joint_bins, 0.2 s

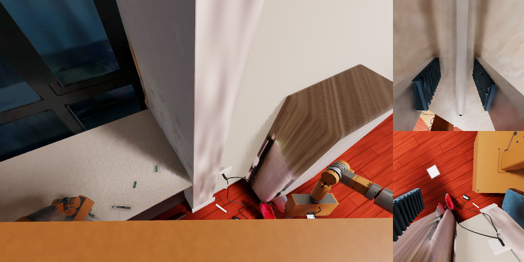R joints 126 -42 -153 -87 65 84 -147, 225 -432 253, -25 0 -97, -1 100 0, 88. L joints -96 -70 116 -32 -37 35 -69, 280 591 18, 0 1 -100, 97 -26 0, 36. Torso joints 425. Base. Camera 60 1 1115, 59 0 -81, -1 -100 -1

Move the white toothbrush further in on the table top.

128 128 128 128 128 128 128 255 124 126 128 137 125 124 133 100 128 128 128 128
